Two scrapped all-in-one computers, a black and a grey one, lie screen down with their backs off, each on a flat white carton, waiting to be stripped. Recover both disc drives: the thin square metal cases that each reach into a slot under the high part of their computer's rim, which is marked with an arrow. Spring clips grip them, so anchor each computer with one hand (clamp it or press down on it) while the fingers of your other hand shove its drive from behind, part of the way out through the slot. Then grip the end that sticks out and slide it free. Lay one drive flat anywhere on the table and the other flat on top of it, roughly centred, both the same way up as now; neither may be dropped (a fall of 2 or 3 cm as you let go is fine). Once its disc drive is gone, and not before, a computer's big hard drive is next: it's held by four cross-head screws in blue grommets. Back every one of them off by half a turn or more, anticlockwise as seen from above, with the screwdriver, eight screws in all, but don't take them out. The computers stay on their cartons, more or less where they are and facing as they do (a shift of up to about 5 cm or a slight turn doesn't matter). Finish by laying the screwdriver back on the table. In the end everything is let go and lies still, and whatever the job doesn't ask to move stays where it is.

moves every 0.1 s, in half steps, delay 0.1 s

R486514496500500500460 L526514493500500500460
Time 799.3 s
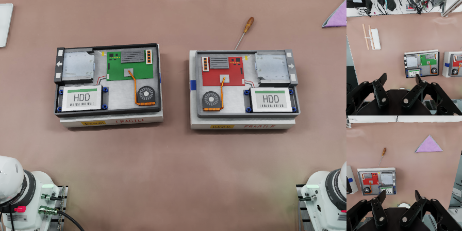C570 R635649404504599488600496501087e636593295 L385639405502600495600498496088e375591291

R474528491502500500460 L552528486500500500460
R460540489502500500460 L575542482502498500460
R464534489504502500460 L567534482502498500473
R461532483504502500460 L571534474502496500490
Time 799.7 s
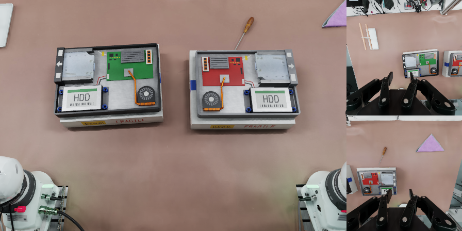C570 R631654404504599487600496502045e635593294 L392644405502600494600498495048e376591291

R461530479506502500460 L571532470
R457534475506502500469 L577534466504494500500
R465524475506502500484 L563526468504496500500
R463526473506502500494 L565528466506496500500
